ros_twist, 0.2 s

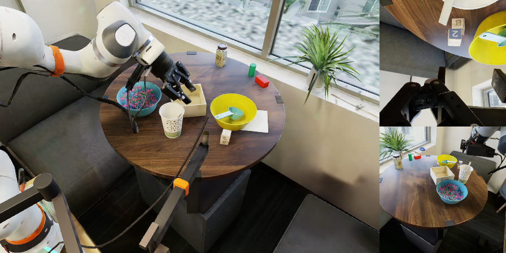R 577 -111 196, 35 -59 -73, 86 51 1, 55. Camera 104 -579 755, 49 48 -73, 71 -70 1

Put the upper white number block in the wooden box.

twist: {linear: {x: 0.041, y: -0.071, z: -0.036}, angular: {x: 0.33, y: 0.34, z: 0.93}}
gripper: {position: 0.055}
